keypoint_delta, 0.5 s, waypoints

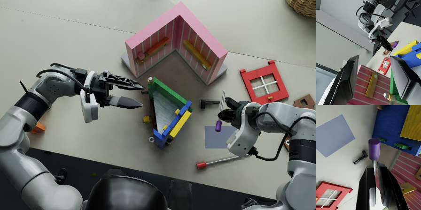R 160 808 184, -50 84 20, -78 -54 32, 4. L -43 691 198, 97 -2 -22, -10 85 -52, 44. Camera 936, 0 97 25, 100 0 0

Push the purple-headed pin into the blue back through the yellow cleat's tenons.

R441470507404404529433397533 L500500500499504498500496502
